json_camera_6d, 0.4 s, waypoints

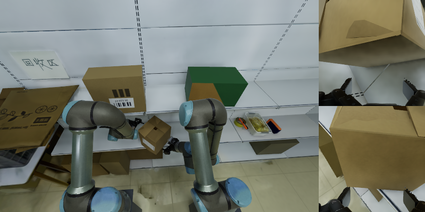R 60 332 1049, -46 21 86, 62 -62 48, 88. L -173 202 1171, 62 33 71, -49 87 2, 87. Camera 1123, -1 -69 -72
{"right": {"position": [0.060, 0.332, 1.049], "rotation": [-0.636, -0.755, -0.161, 0.617, -0.622, 0.482], "gripper": 0.088}, "left": {"position": [-0.173, 0.202, 1.171], "rotation": [0.614, 0.361, -0.702, -0.489, 0.872, 0.020], "gripper": 0.087}}

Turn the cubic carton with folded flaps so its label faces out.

{"right": {"position": [0.059, 0.333, 1.049], "rotation": [-0.633, -0.757, -0.161, 0.619, -0.620, 0.482], "gripper": 0.088}, "left": {"position": [-0.171, 0.203, 1.172], "rotation": [0.610, 0.354, -0.709, -0.497, 0.868, 0.005], "gripper": 0.087}}
